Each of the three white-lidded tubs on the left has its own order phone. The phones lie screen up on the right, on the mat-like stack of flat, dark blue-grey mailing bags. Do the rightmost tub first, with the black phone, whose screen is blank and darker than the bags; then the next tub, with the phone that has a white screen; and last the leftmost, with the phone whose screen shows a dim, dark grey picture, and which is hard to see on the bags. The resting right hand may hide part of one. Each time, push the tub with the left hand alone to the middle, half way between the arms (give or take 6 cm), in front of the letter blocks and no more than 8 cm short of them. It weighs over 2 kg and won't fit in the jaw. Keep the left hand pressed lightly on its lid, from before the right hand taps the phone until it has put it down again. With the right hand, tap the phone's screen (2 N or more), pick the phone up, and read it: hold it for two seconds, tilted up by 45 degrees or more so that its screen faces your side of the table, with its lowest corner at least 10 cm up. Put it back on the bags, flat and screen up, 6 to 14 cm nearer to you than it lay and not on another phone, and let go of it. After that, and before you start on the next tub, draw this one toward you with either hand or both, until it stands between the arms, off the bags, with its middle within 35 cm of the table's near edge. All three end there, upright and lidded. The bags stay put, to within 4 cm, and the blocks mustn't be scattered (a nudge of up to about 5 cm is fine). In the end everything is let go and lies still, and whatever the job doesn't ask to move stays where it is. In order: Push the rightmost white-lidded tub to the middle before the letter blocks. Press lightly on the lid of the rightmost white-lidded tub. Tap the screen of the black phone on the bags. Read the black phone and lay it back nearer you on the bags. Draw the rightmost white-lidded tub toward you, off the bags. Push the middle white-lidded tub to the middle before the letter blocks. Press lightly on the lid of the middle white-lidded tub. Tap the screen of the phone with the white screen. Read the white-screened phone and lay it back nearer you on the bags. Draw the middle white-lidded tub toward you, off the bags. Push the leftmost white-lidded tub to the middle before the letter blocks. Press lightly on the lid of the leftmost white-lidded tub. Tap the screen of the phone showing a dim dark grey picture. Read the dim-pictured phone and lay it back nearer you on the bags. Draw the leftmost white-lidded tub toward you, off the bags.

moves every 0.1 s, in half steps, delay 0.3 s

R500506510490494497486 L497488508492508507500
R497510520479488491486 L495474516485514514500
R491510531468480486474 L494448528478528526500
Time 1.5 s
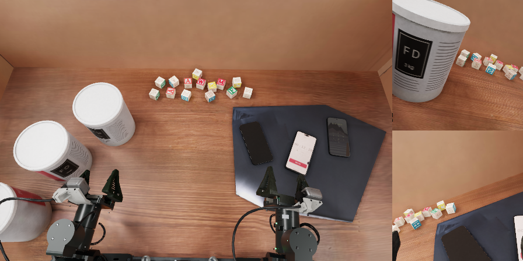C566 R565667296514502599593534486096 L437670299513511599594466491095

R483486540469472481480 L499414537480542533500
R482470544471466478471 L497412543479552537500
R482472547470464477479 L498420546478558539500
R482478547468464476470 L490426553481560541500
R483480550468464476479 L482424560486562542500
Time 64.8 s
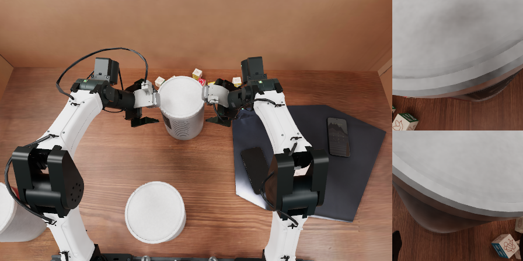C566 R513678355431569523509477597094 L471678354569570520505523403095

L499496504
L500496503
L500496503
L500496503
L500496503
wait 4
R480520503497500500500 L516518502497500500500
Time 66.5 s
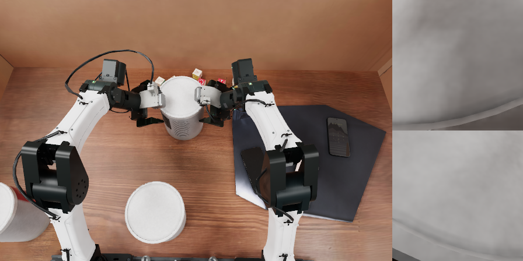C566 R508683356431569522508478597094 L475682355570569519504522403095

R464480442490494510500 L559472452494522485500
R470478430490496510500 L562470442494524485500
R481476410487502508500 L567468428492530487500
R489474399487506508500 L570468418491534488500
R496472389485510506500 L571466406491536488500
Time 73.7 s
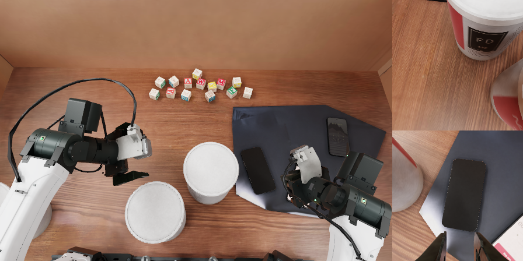C566 R569667295474582551593508535018 L464656302560578521525506403096

R618516562499522492500 L359514461498436503500
R621518562496526492496 L360514456499440502500
R621520562496526492500 L364512454500446503500
R624518562496528492500 L369510451503454502500
R625518560496530492500 L370508449506458502500
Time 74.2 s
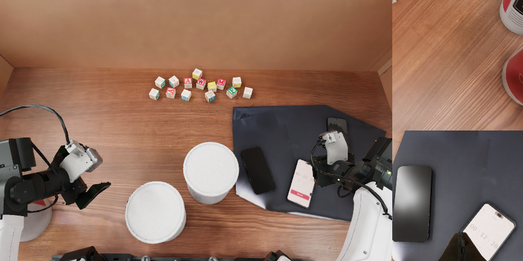C566 R590673307483583553598507521000 L434656293541578547571505430096

R626518558496532492500 L371508448506462502500
R625516557496532492500 L373506446506466502500
R622514555493532492500 L371502442508466503500
R617512554493532492500 L365494440510466507500
R602508545495530494500 L362488433510464507500
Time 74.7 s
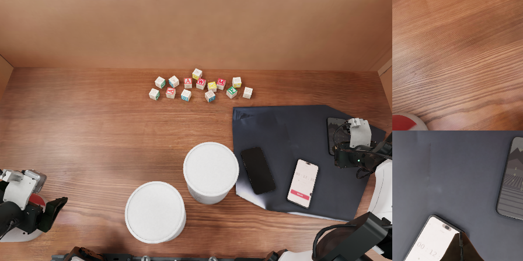C566 R612679318493585552600506504000 L406658279518578559594503466096

R587506534495528494500 L363484429507462508500
R561502519496520495500 L370484424505462504500
R540500510498514496500 L375482420503460502500
R526500505498508496500 L392482428503464502500
R521500506498506496500 L407484437503468502500
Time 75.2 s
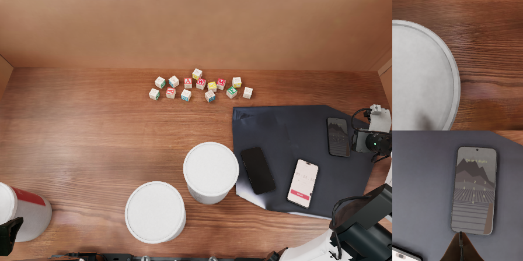C566 R629681326503587550599503489000 L380659263499577564600502499096

R521500506498506496500 L438488463504480501500
R521500506498504496500 L459494481503490500500
R515500504 L475496493
R510502500 L476496495
R506500499 L476496495
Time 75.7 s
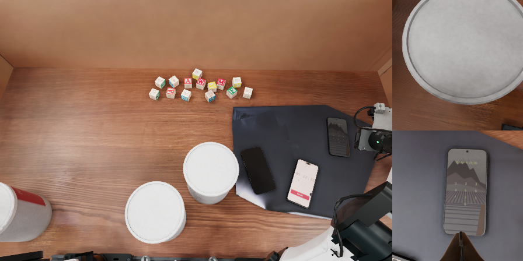C566 R631681327505587549599502486000 L367657252487576564598502518096

L476496495
L482498497
L488498499
L493498500
hold
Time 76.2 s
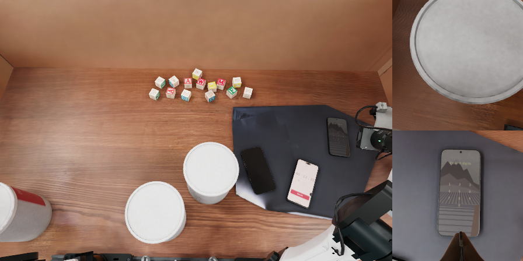C566 R632681327506587548599501485000 L365656251487576564598501519096

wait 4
L504520495497508500500
L506540489496514499500
L507570490494524498500
L512592494492532494500
L517590498490530493500
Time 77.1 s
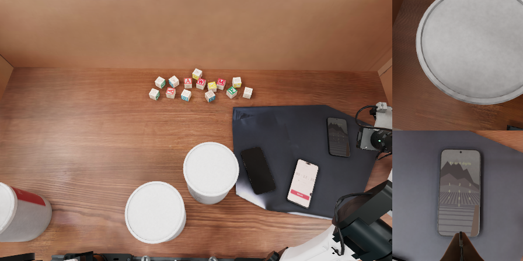C566 R632681327506587548599501485000 L363657251487575564598502518096

L518590506491530496500
L519592512491528496500
L523574513492524494500
L527556518493516492500
L525542524495512494500
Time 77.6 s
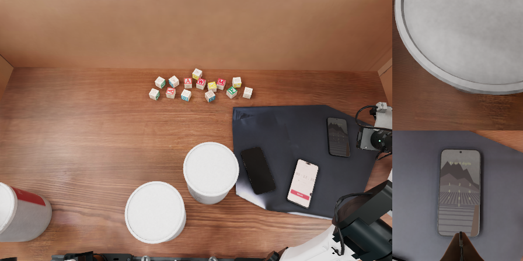C566 R632681327506587548599501485000 L361672250495577563600503504096

L529532532498512493500
L530522533497510490500
L531514539497510490500
L533510545500510490500
L538502566506516489500
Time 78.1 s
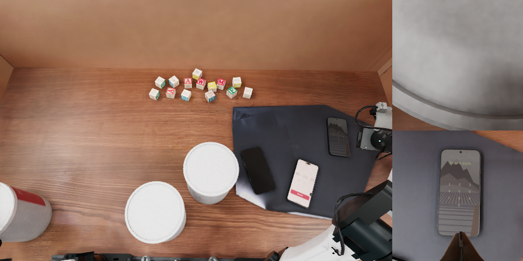C566 R632681327506587548599501485000 L362678254500578562600503496096

L543494583510520487500
L545488592512522487500
L549484597515524486500
L554482604515530486500
L560480606514532488500
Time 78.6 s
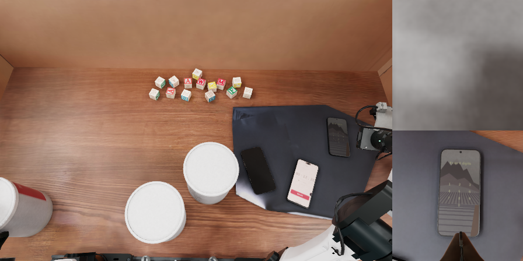C566 R632681327506587548599501485000 L364680262508581558599500486096

L555482592511528488500
L559482590511530488500
L559482590510530490500
L559484585510530490500
L566484588511530488500
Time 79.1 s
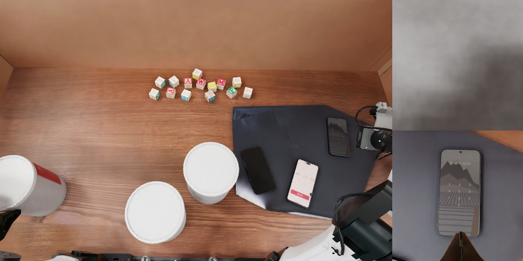C566 R632681327506587548599501485000 L371678278520580556595497469096

L571484589510532487500
L571486582508528489500
L578488582510530487500
L582490580508530486500
L580490573507528488500
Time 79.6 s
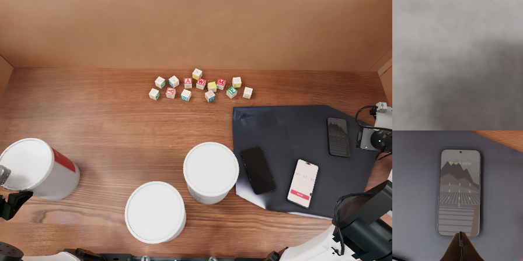C566 R632681327506587548599501485000 L378677292530580551588497453096

L586492572507528488500
L591492572507530488500
L586494565505528486500
L592494565506528485500
L594494564505528486500
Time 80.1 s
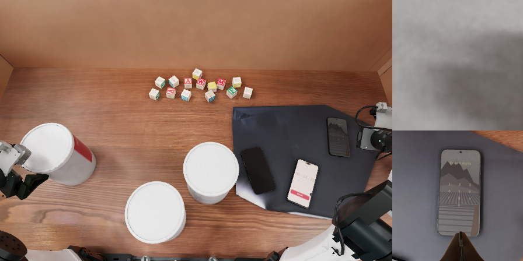C566 R632681327506587548599501485000 L388676305538580546579497439096

L591494559505526486500
L599494558504528485500
L603494556504528485500
L599492552504526485500
L605494550504526485500
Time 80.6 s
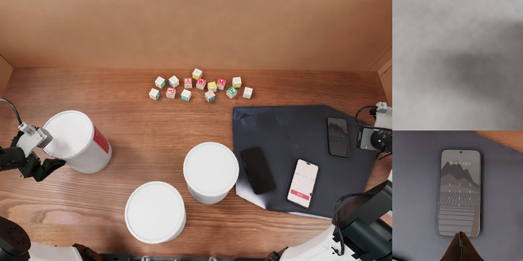C566 R632681327506587548599501485000 L400676316545580540569497428096

L608494549504526485500
L603494543502524484500
L607494544502526484500
L610494543502526484500
L607496538502524484500
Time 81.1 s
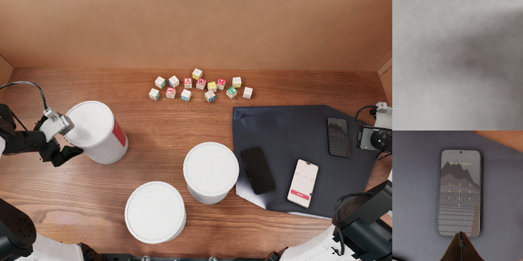C566 R632681327506587548599501485000 L413676326550580534559497420096

L613496536501526486500
L617496534499526484500
L611494529499524484500
L615496530499524484500
L617496528499524484500
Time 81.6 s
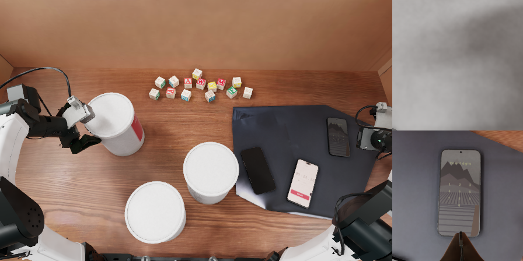C566 R632681327506587548599501485000 L426676335554579529550498413096

L612496525501524486500
L617496524501524486500
L623496520498526486500
L616498515498524486500
L622498515498524486500
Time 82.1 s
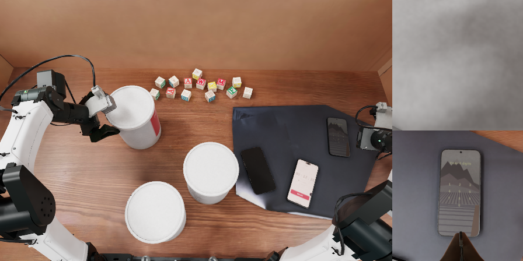C566 R632681327506587548599501485000 L441676343558578524540498408096

L623498513498524486500
L608498509497522488500
L609498505497522488500
L609498502497520488500
L614500501497522488500
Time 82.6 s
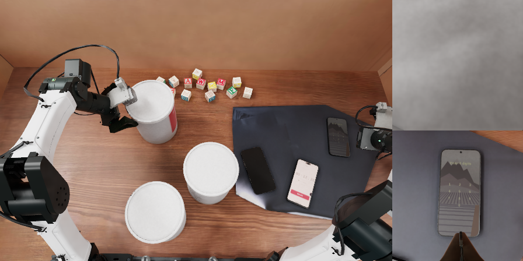C566 R632681327506587548599501485000 L456676349561577519531499405096

L622500502497522488500
L624500502497524488500
L626500500495524486500
L572502487493518492500
L521504476491510496500
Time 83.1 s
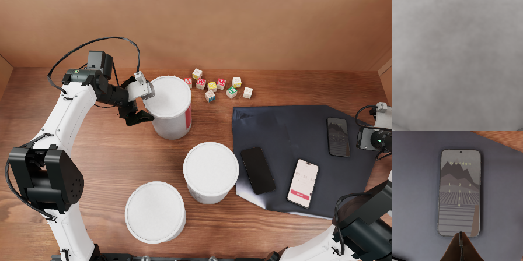C566 R632681327506587548599501485000 L469675354563576516524500403096

L482488471491504498500
L461472468492502501500
L480426477500498500500
L498380493510494497500
L527370501515490496490
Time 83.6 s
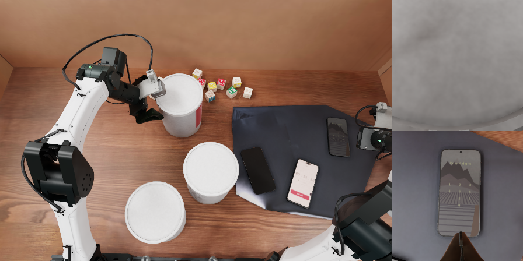C566 R632681327506587548599501485000 L472676351564576507521492402096

L548382499514486495490
L566428495508480496475
L581460496505476496479
L569496492500474497480
L547524488492472501489
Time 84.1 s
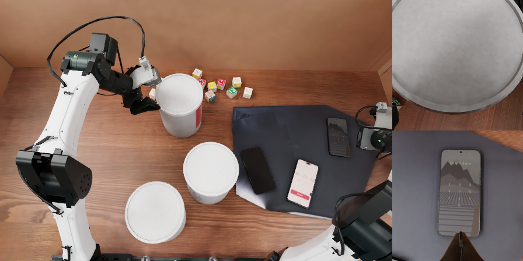C566 R632681327506587548599501485000 L476659355566573517527498404076

L527534488490474503495
L508532486491480506500
L500522483495488506500
L496512482499494504500
L498506483502496504500
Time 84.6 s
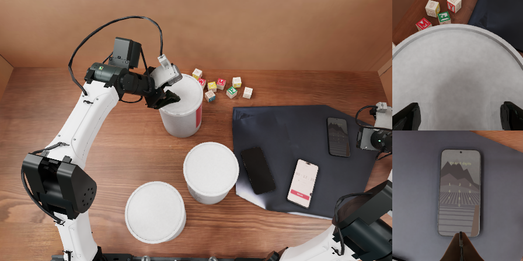C566 R632681327506587548599501485000 L488663356566571526539497408056

L496512482501498506500
L496518482500498507500
L496522482497498508500
L496528482497498508500
L496530482497498508500
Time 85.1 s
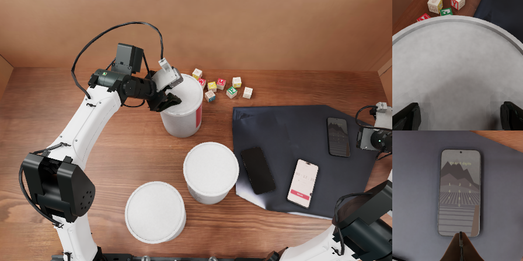C566 R632681327506587548599501485000 L488665357566570528541499409056

L496530479494498508500
L496530479493498510500
L496530479493498510500
L496528479493498510500
L496530479493498510500
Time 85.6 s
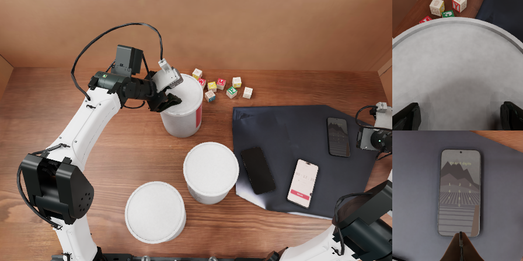C566 R632681327506587548599501485000 L488665357566568530541500409056

L496528482493498510500
L497528488494498508500
L498526489494500508500
L498526489492500507500
L498526489492500507500
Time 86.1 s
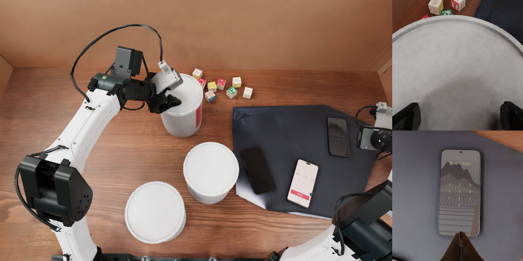C566 R632681327506587548599501485000 L488665356566569530541500409056

R502520514496500502500 L499524492495500506500
R504540528492500504500 L499524492495500506500
R508574546486498505500 L499524492495500506500
R505596559484498505500 L499524492495500506500
R503604565483498502500 L499524492495500506500
R503602562482500501500 L499526492495500506500
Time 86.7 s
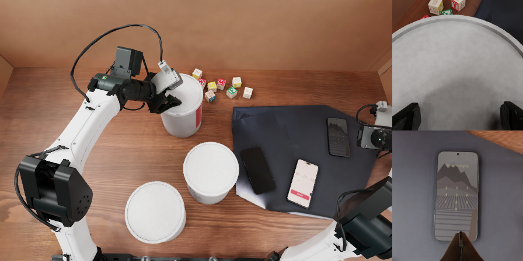C566 R634686330505588547599503485000 L488665356566569530541500409056

R506582542484502498500 L499524492495500506500
R505566524485506496500 L497526490492500507500
R502544507486506495500 L499526492492500507500
R504530505488508493500 L499524492495500506500
R502526504488506493500 L499524492495500506500
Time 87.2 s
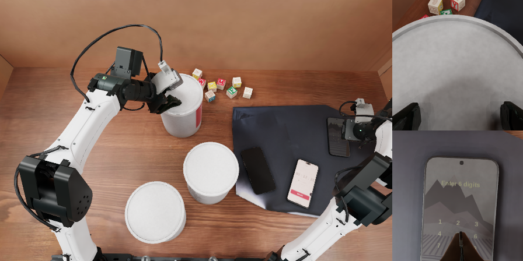C566 R635706341500593537599505487000 L488665355566569530541500409056

R499526504488506496500 L499524492495500506500
R497530500488504496500 L499524492495500506500
R496534499490504497500 L499524492495500506500
R494542495488502499500 L499524492495500506500
R494548495487502500500 L499524492495500506500
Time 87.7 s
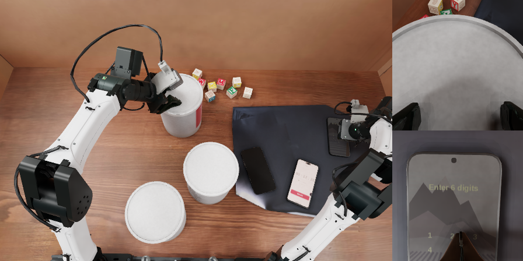C566 R636710341503594533599503484000 L488665355566569530541500409056

R492546494487502500500 L499526492495500506500
R489546492487502500500 L499526492495500506500
R487546490486502502500 L499526492492500507500
R487546490486502502500 L499526492492500507500
R487546490488500503500 L499524494495500506500
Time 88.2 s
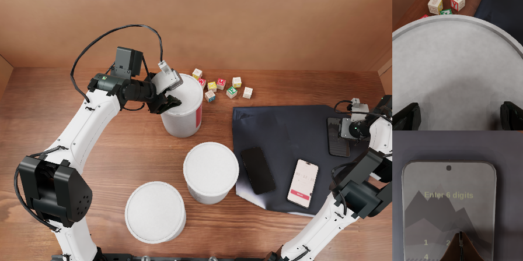C566 R637710342504594533599502483000 L488665355566569530541500409056

R486546489489500502500 L499524494495500506500
R486546489489500502500 L499524494495500506500
R484546488488500503500 L499524494495500506500
R485510486488500503500 L499524494495500506500
R487474488488500503500 L499524494495500506500
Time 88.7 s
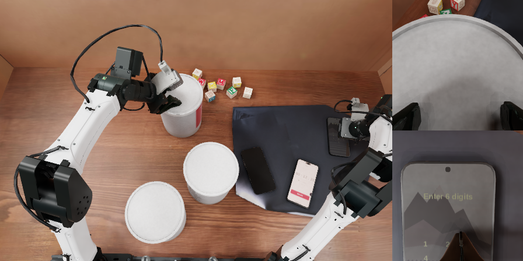C566 R637710343504594533599501483000 L488665355566569530541500409056

R487460488492500501540 L499524494495500506500
R496452495501500496540 L499524494495500506500
R498452493502500494540 L499524494495500506500
R494448488502500494540 L499524494495500506500
R496450489505500494540 L499524494495500506500
R497450490505500494526 L499524494495500506500
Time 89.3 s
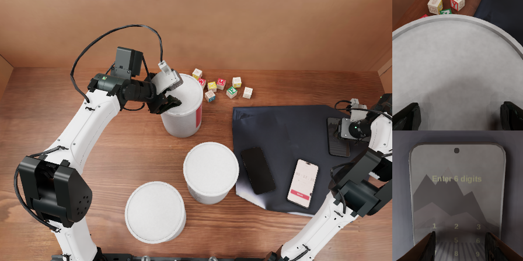C566 R634709339501597526598504482050 L488665355566569530541500409056

R501454496506500492511 L499524494495500506500
R504460501507500490500 L499524494495500506500
R504470501507500490500 L499524494495500506500
R504476501507500490500 L499524494495500506500
R504480501507500490500 L499524494495500506500
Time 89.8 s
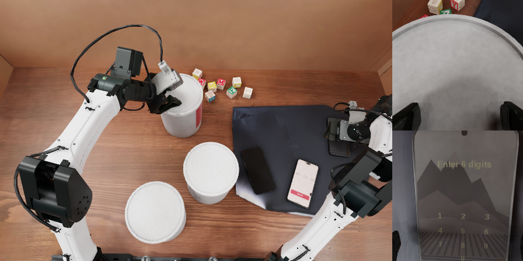C566 R633710337499597524598505482095 L488665355566569530541500409056

R503490500506500492500 L499524494495500506500
R500498497504500495500 L499524494495500506500
R496504495 L499524494495500506500
R494510491 L499524494495500506500
R493514490 L499524494495500506500
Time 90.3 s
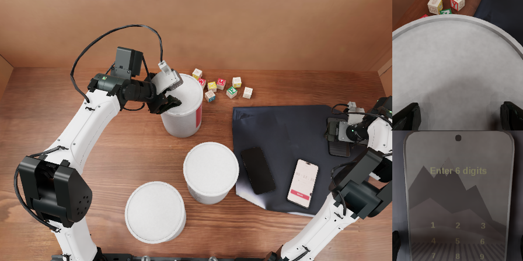C566 R634712339503596527598502482095 L488665355566569530541500409056

R490514487497500500462 L499524494495500506500
R490512487496500502462 L499524494495500506500
R486512485495500504483 L499524494495500506500
R486512485495500504488 L499524494495500506500
R486512485495500504488 L499524494495500506500
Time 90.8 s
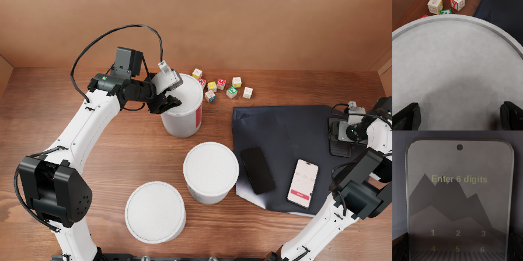C566 R635712340505595530598500482071 L488665355566569530541500409056

R486512485495500504488 L499524494495500506500
R486492485 L499524494495500506500
R486472485498498503490 L499524494495500506500
R486444485512498501490 L499524494495500506500
R485416484526496499490 L499524494495500506500
R484396488540494497490 L499524494495500506500
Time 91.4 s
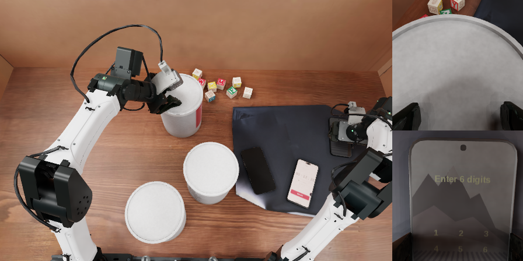C566 R635712339505595529598500482071 L488665355566569530541500409056

R493374500550492493490 L499524494495500506500
R496356505557490491490 L499524494495500506500
R493348510560488490490 L499524494495500506500
R488350509562486492490 L499524494495500506500
R484356505562486492490 L499524494495500506500
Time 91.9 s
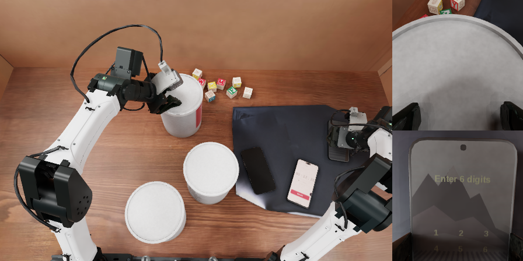C566 R631706335504590543598504483071 L488665355566569530541500409056

R482360501559486492490 L499524494495500506500
R479360501559486492490 L499524494495500506500
R479356501560486493490 L499524494495500506500
R477356497560486493490 L499524494495500506500
R474358495559488495490 L499524494495500506500
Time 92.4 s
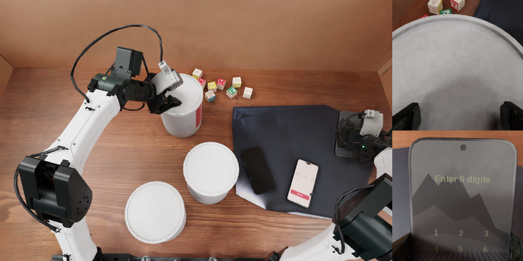C566 R631690335505571570599504488071 L488665355566569530541500409056

R473358492558488496490 L499524494495500506500
R472362491555486497490 L499524494495500506500
R471364488555486497490 L499524494495500506500
R473392489540488497490 L499524494495500506500
R474418491524490501490 L499524494495500506500
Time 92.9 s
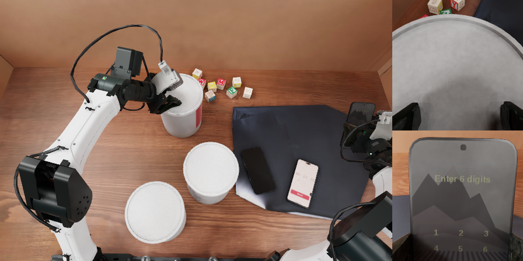C566 R630673335505544590600503493071 L488665355566569530541500409056

R480434493516492499490 L499524494495500506500
R485436494515494494490 L499524494495500506500
R489434494514496491490 L499524494495500506500
R490436493513496490490 L499524494495500506500
R492440494512496491490 L499524494495500506500
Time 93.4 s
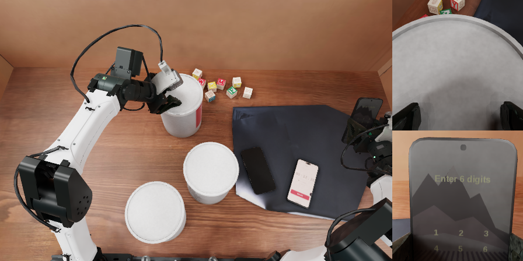C566 R628668334501533594600507497071 L488665355566569530541500409056

R495458496509498492490 L499524494495500506500
R498480499505500496490 L499524494495500506500
L499524494495500506500
R503504500 L499524494495500506500
R503504500 L499524494495500506500
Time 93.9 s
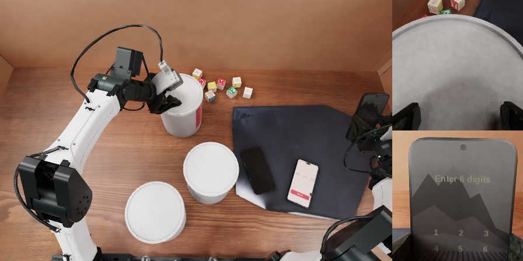C566 R626659334500527596600502499071 L488665355566569530541500409056

R502504501 L499524494495500506500
R502504501 L499524494495500506500
R503504500 L499524494495500506500
R501504498 L499524494495500506500
R500504500 L499524494495500506500
R502504501 L499524494495500506500
L499524494495500506500
L499524494495500506500
L499524494495500506500
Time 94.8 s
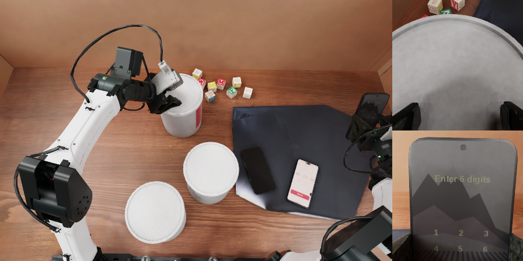C566 R626659334500527596600503499071 L488665355566569530541500409056

L499524494495500506500
L499524494495500506500
L499524494495500506500
L499524494495500506500
L499524494495500506500
L499524494495500506500
L499524494495500506500
L499524494495500506500
L499524494495500506500
R503522492490504503490 L499524494495500506500
R506542485481510505490 L499524494495500506500
R509560479469514504490 L499524494495500506500
R511564476464516498490 L499524494495500506500
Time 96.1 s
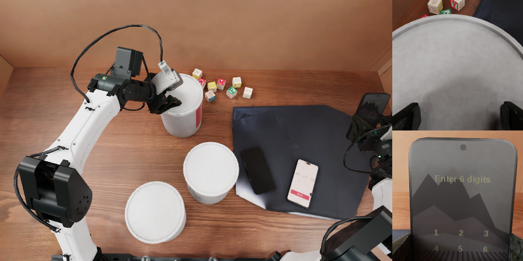C566 R627660334501527596600503498071 L488665355566569530541500409056

R514560475462516494490 L499524494495500506500
R517556478460514490490 L499524494495500506500
R516550479458510489490 L499524494495500506500
R518546486458504486490 L499524494495500506500
R521548489458500486490 L499524494495500506500
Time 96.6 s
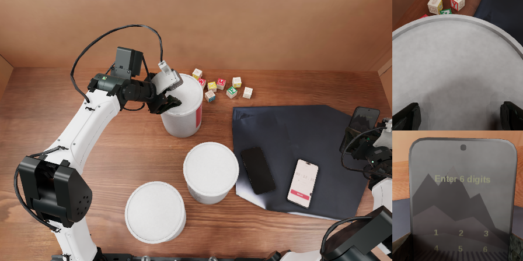C566 R627676326508553585598511484071 L488665355566569530541500409056

R521560489457498490490 L499524494495500506500
R518568486456498492490 L499524494495500506500
R516566485458496493490 L499524494495500506500
R516564485461494495490 L499524494495500506500
R516562485461492498490 L499524494495500506500
